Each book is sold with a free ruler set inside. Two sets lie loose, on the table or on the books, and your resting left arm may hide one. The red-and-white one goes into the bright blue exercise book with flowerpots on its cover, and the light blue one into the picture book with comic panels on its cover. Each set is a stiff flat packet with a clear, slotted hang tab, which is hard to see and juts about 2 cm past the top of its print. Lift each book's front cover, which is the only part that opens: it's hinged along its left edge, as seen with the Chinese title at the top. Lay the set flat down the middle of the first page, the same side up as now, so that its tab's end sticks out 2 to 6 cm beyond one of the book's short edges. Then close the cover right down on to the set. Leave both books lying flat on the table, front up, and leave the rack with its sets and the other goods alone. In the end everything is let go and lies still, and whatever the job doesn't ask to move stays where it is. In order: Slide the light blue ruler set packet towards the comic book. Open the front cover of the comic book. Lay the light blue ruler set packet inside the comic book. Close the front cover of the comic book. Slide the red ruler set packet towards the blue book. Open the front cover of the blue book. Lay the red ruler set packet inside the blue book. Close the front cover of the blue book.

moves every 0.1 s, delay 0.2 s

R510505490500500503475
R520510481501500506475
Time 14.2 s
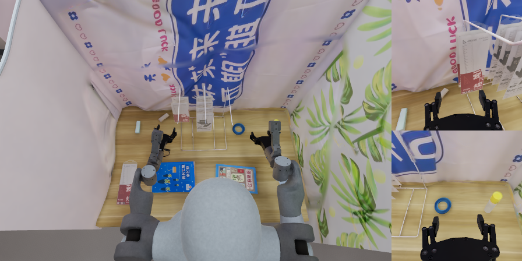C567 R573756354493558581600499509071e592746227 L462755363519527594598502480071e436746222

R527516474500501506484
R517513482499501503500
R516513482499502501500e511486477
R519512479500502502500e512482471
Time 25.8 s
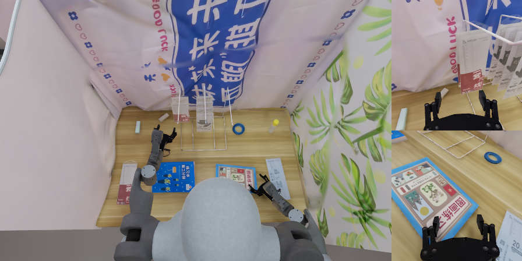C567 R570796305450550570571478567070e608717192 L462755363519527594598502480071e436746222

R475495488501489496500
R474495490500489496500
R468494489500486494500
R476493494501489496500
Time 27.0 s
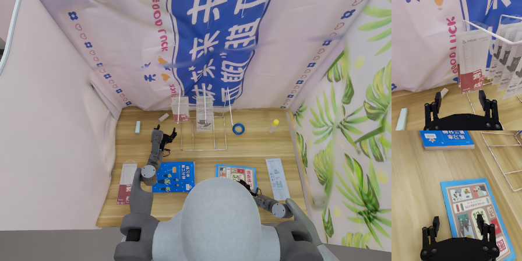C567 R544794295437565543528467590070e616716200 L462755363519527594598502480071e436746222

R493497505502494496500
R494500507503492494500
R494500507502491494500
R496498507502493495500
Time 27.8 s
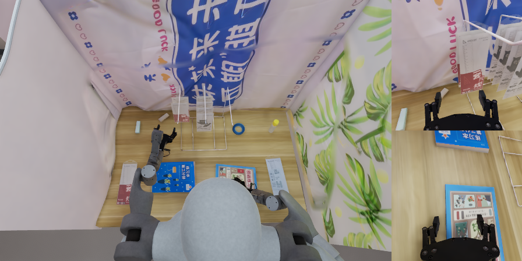C567 R540795296439572534510464593070e618720208 L462755363519527594598502480071e436746222

R499498502
R499497502
R499498502
R499498501
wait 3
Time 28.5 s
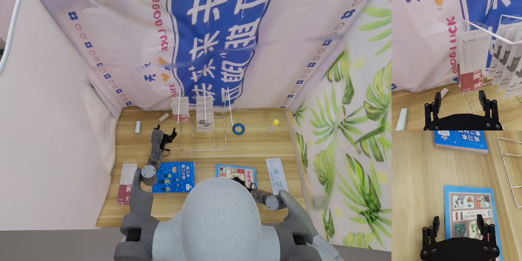C567 R539794297439571535509463592070e618720208 L462755363519527594598502480071e436746222

hold
R502501502
R503502505
R503503505
R501504503500499500500
R500506501
R500505501
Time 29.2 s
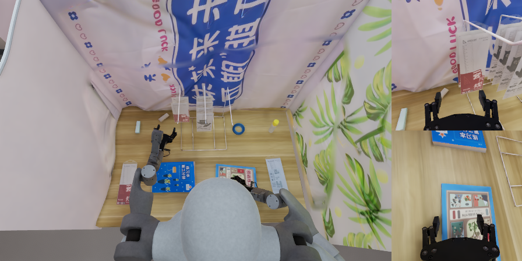C567 R540795298439571535509463592070e618720209 L462755363519527594598502480071e436746222

R500504500
R500504500
R500504500
R499503501
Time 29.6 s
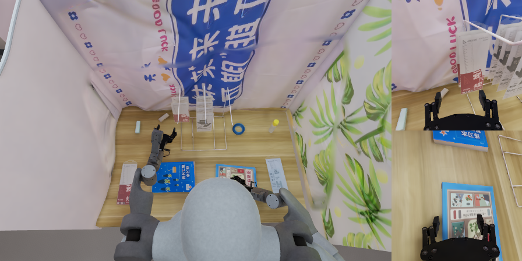C567 R541797299439571534508463592070e618721210 L462755363519527594598502480071e436746222

R499503501
R500503500
R500504500
R500505500
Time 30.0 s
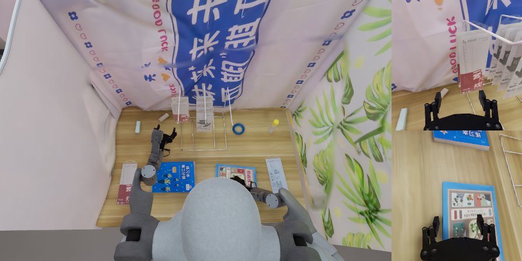C567 R540798299439571534508463592070e617722210 L462755363519527594598502480071e436746222

R500500500
R500500500500500500500
hold
hold
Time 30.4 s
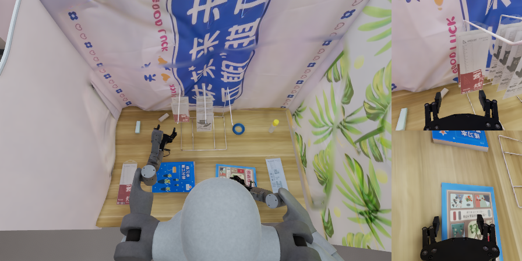C567 R540797299438571534508462592070e617722210 L462755363519527594598502480071e436746222

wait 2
R500501502
R500500504
R501500505
R500501505
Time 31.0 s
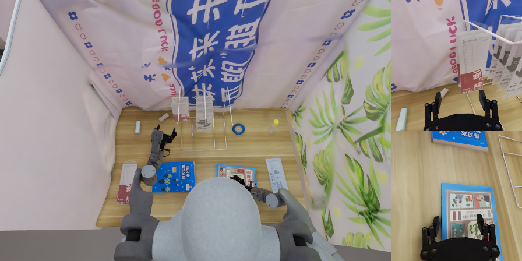C567 R540797300438571535508462592070e617722210 L462755363519527594598502480071e436746222

R500499504
R500498502
R501495502
R501492503
